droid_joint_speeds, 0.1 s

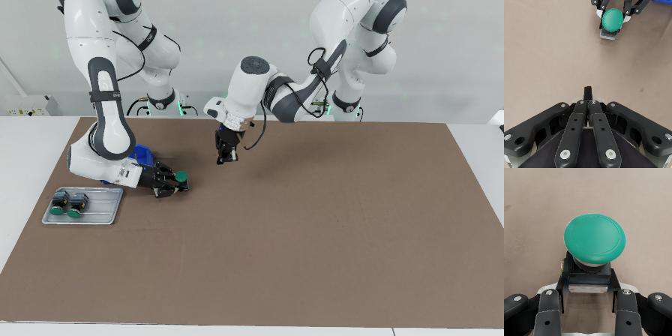R joints -16 16 13 -127 51 116 -139, 480 -266 34, -19 74 -65, 97 23 -2, 39. L joints -29 20 -27 -100 2 136 18, 476 -113 164, 9 -30 -95, -91 -40 4, 0. Camera 1034 -24 881, -60 1 -80, 0 100 1

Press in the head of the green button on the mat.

[0.00, 0.06, 0.00, 0.02, -0.02, 0.01, 0.01, 1.00, -0.18, 0.33, 0.00, 0.32, 0.14, 0.10, 0.16, 1.00]
